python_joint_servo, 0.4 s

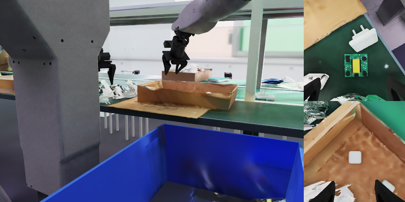R joints -61 -54 92 108 -74 -39 -10, 537 -96 125, 34 41 -85, 77 -64 0, 49. L joints 15 53 -46 -114 -17 12 77, 358 150 80, -20 -36 -91, -87 50 -1, 84. Camera -496 -616 231, 84 50 -20, 51 -86 0
right.servo_j([-1.071, -0.946, 1.605, 1.880, -1.287, -0.689, -0.170])
right.gripper.move(0.049)
left.servo_j([0.265, 0.922, -0.802, -1.987, -0.301, 0.205, 1.345])
left.gripper.move(0.084)

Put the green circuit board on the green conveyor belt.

right.servo_j([-1.064, -0.949, 1.606, 1.885, -1.287, -0.682, -0.180])
right.gripper.move(0.050)
left.servo_j([0.221, 0.854, -0.848, -1.889, -0.319, 0.137, 1.282])
